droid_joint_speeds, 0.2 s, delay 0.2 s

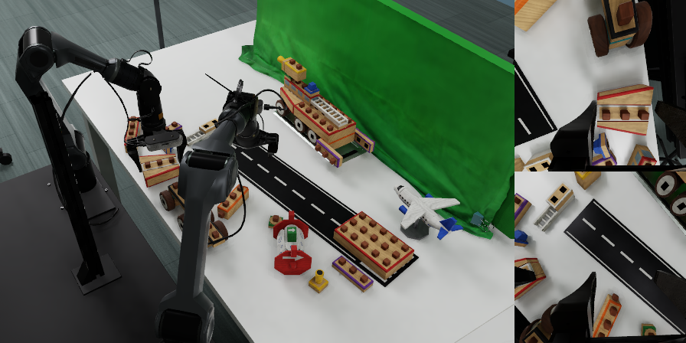R joints 44 128 -113 3 57 -9, 382 79 89, 24 28 -93, 77 -64 1, 98. L joints -16 80 -38 -13 54 98, 187 209 50, -4 -16 -99, -97 25 0, 99. Camera -192 -832 994, 41 62 -67, 84 -55 0

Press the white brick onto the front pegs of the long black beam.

[0.00, 0.00, 0.00, 0.00, 0.00, 0.00, 0.02, 0.00, 0.00, 0.00, 0.00, 0.01, 0.00, 0.00]
